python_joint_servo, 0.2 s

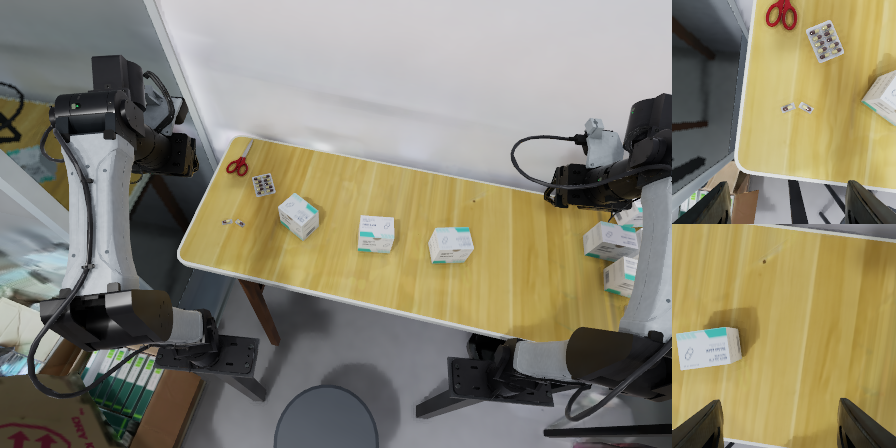R joints -12 78 99 -86 -7 -11, 271 -346 304, 43 4 -90, 2 -100 -3, 57. L joints 14 77 97 -84 6 12, 271 355 301, 44 -1 -90, 0 -100 2, 56. Camera -156 41 862, 51 2 -86, 9 -100 2
right.servo_j([-0.206, 1.357, 1.723, -1.506, -0.120, -0.188])
right.gripper.move(0.057)
left.servo_j([0.237, 1.345, 1.690, -1.472, 0.113, 0.201])
left.gripper.move(0.056)

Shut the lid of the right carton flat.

right.servo_j([-0.209, 1.354, 1.729, -1.477, -0.121, -0.189])
